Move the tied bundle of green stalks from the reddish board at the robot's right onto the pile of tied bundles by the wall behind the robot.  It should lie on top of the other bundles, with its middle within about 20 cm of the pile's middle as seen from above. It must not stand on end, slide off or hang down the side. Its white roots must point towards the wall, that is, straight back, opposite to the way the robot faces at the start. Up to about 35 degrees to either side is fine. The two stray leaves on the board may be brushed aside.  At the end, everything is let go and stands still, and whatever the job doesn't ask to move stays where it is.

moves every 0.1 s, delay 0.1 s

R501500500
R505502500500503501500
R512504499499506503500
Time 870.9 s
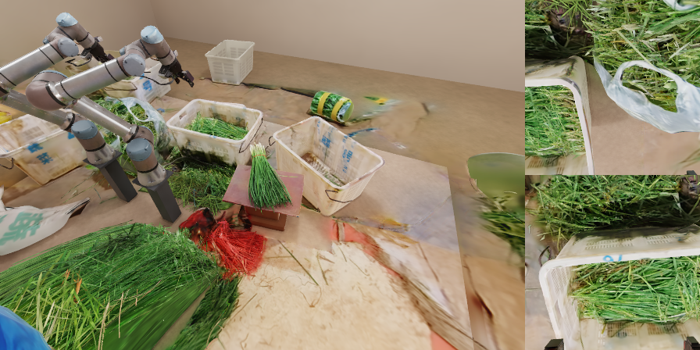C545 R395633565518588544409498542088 L272631622520589542409500541088

R520506499499510505500
R529509498498515506500
R538512498498519508500
R546515497498524509500
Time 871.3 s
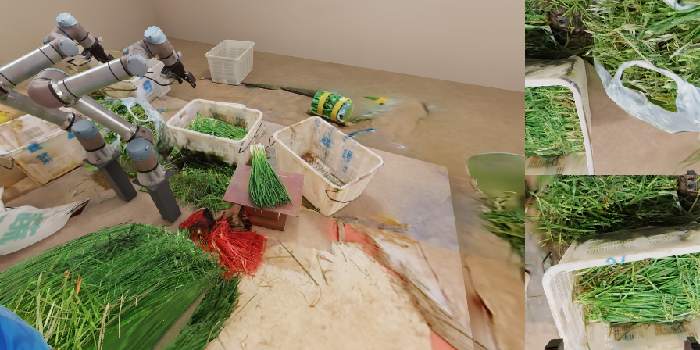C545 R399634565518589541412495548088 L272631622520589542409500541088

R553519496497528511500
R560523494497532512500
R566527492497536513500
R571532491496539513500
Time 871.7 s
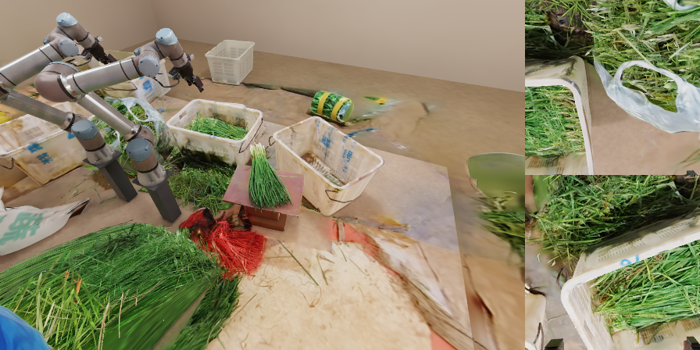C545 R411639563519592536426489566088 L272631622520589542409500541088

R575537489496542514500
R579541487496544513500
R581546484496547513500
R583550482495548512500
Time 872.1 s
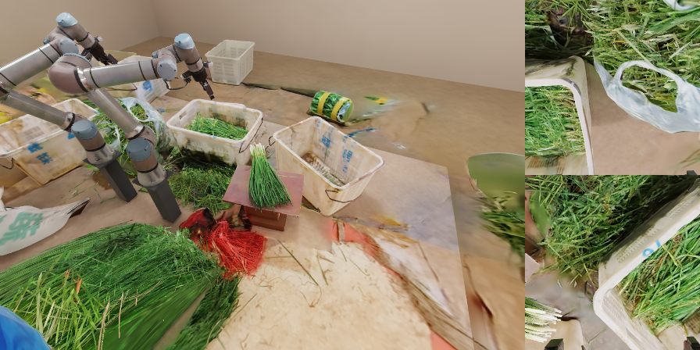C545 R429647560518595527454484587088 L272631622520589542409500541088

R583555479495550512500
R583559477495551511500
R582563474494552510500
R580567472494552509500
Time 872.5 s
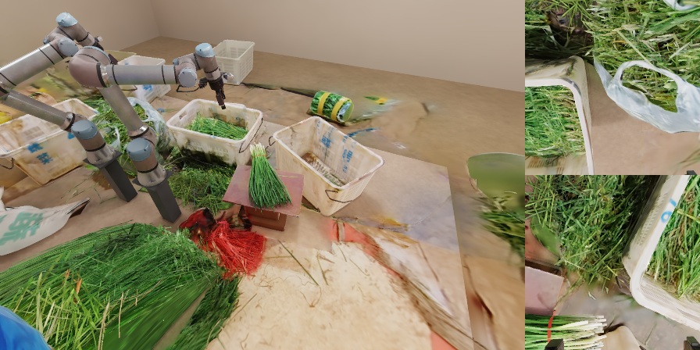C545 R448660555517597516495485599088 L272631622520589542409500541088

R577570470494552508500
R573573469494552506500
R569574468494551505500
R564575467493550504500
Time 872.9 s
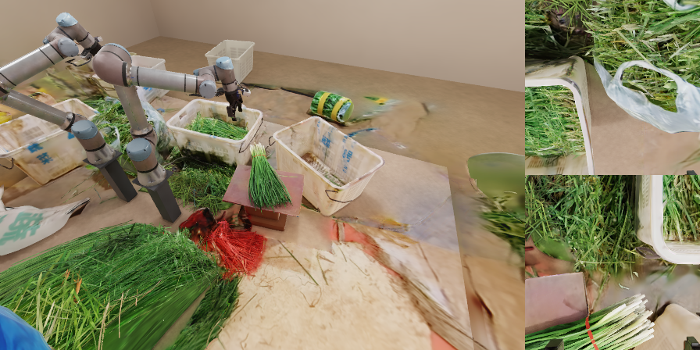C545 R467676547514599504538491592088 L272631622520589542409500541088

R559575466493548503500
R554574466493546502500
R549572467493544501500
R543570468494541500500
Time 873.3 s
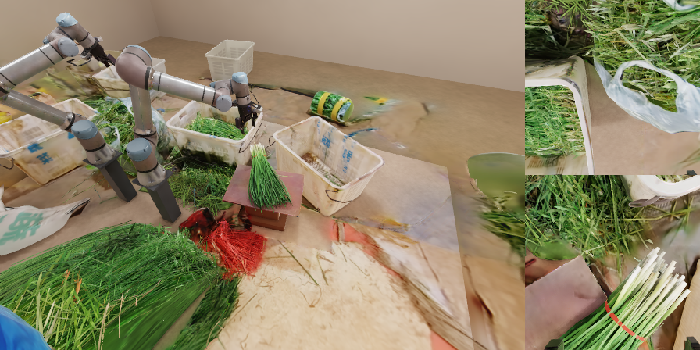C545 R481694539510599493572497570088 L272631622520589542409500541088

R538566469494538499500
R533561471494535499500
R528555473494531498500
R523549476495527498500
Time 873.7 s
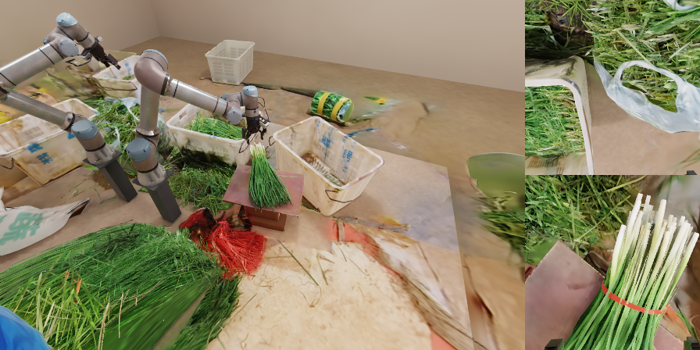C545 R490710531507599485590500543088 L272631622520589542409500541088

R519541480496523498500
R514533484497518499500
R510524488498513499500
R507516492498508499500
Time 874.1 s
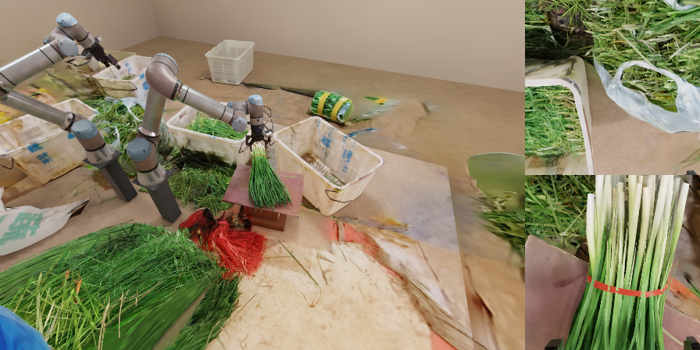C545 R495720526504598481597500524088 L272631622520589542409500541088

R504509495499504500500
R503505497
R502503499
R501502499
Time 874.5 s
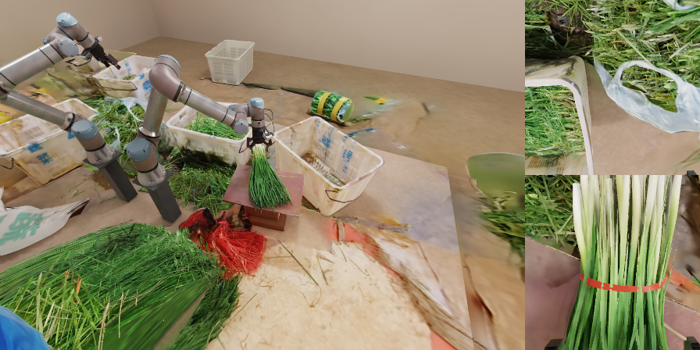C545 R496723525504598479598500520088 L272631622520589542409500541088

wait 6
R500504503
R500509506
R499514508
R499517510
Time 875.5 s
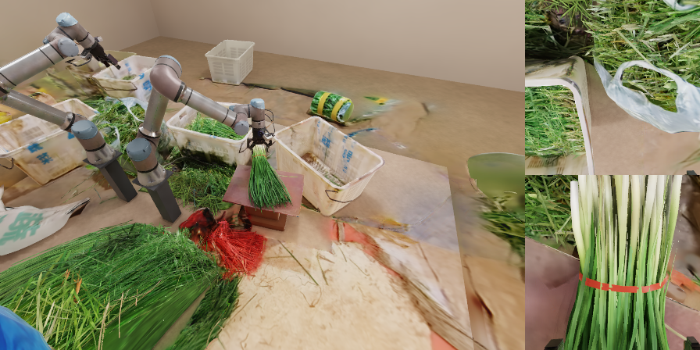C545 R496725525503598479598501519088 L272631622520589542409500541088

R499519510
R498521509
R498522508
R499522508
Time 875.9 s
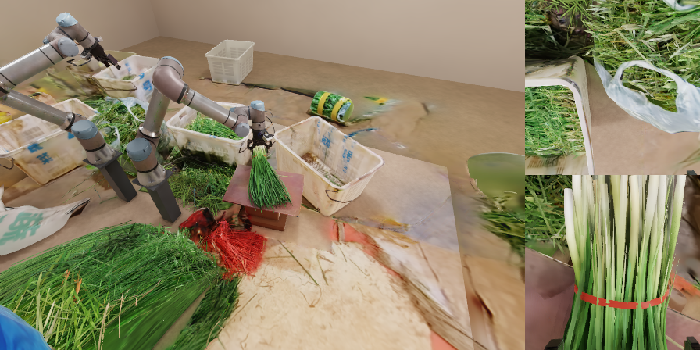C545 R496729527503598479598501519088 L272631622520589542409500541088

R499522507500501500500
R499523506
R499523505
R499523504
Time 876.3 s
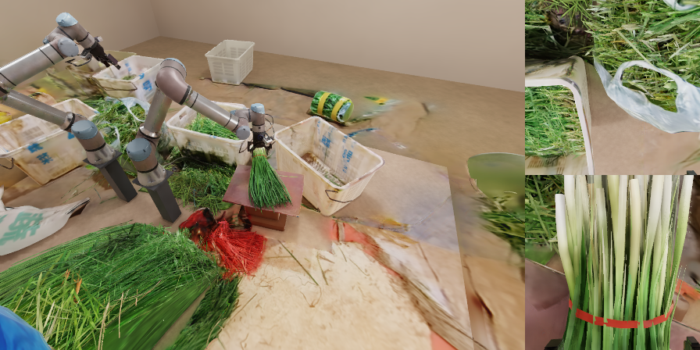C545 R496734528503598479598501519088 L272631622520589542409500541088

R499523503
R499523502
R499523502
R499523502
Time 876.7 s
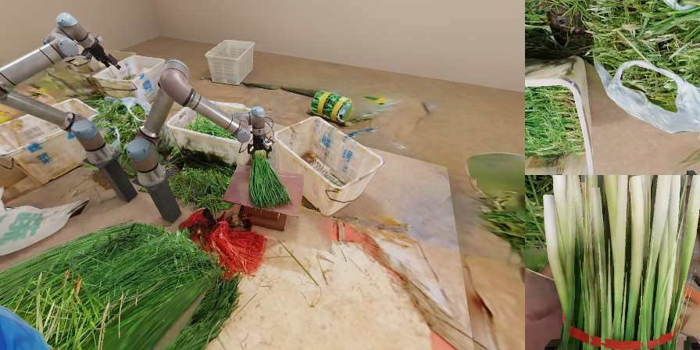C545 R496740529503598479598501518088 L272631622520589542409500541088

R499524501
R499524501
R499522501
R499520501
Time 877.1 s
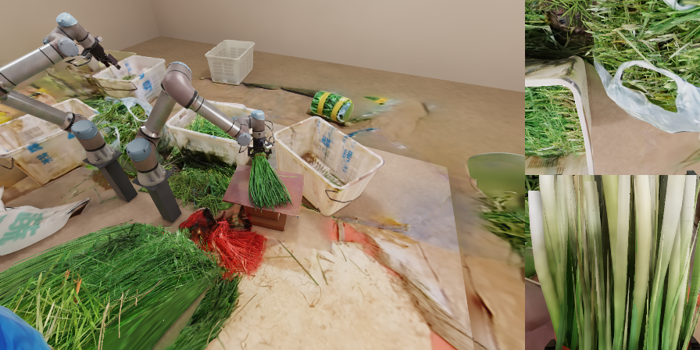C545 R496745529503598479598501518088 L272631622520589542409500541088

R499517501
R499515501
R499512501
R499509501
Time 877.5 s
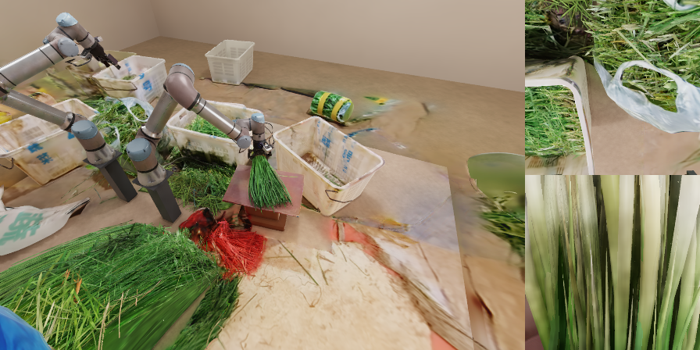C545 R496749529503598479598501518088 L272631622520589542409500541088

R499507501500500500460
R499505501500500500460
R499503501500500500460
R499501501
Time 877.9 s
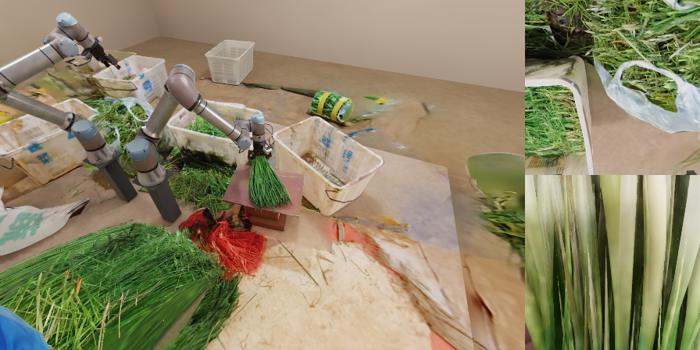C545 R496751529503598479598501518086 L272631622520589542409500541088

R498498501500500500460
R495494501500499500460
R493490501500499500460
R494488501500499500460
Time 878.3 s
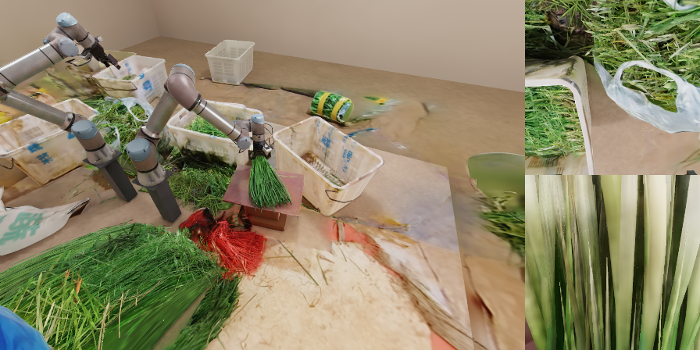C545 R496750529503598479598501518079 L272631622520589542409500541088

R495484501500500500460
R498481501
R499479501
R500477501
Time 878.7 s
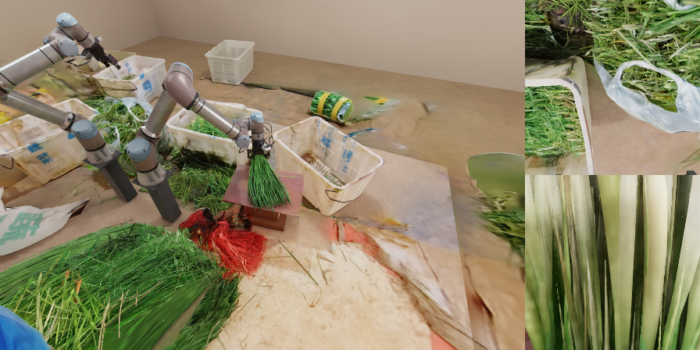C545 R494748529503598479598501518079 L272631622520589542409500541088

R501476501
R501475502
R502475502
R502475502
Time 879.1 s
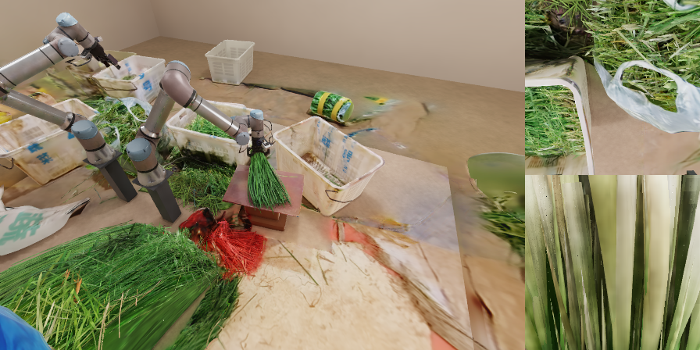C545 R494743529502598479598501518079 L272631622520589542409500541088

R502475501
R502474501
R502474501
R502474501
